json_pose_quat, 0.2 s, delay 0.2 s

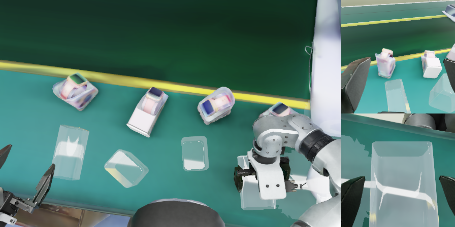R 118 -162 56, -64 -6 -76, -8 100 0, 82. L 153 281 255, 89 -34 -29, -36 -93 1, 82. Camera 152 7 874, 15 5 -99, 5 -100 -4
{"right": {"position": [0.118, -0.162, 0.056], "rotation": [0.344, 0.038, -0.938, 0.015], "gripper": 0.082}, "left": {"position": [0.153, 0.281, 0.255], "rotation": [0.114, 0.790, -0.141, 0.586], "gripper": 0.082}}

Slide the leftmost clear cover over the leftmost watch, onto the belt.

{"right": {"position": [0.114, -0.162, 0.037], "rotation": [0.342, 0.039, -0.939, 0.015]}}
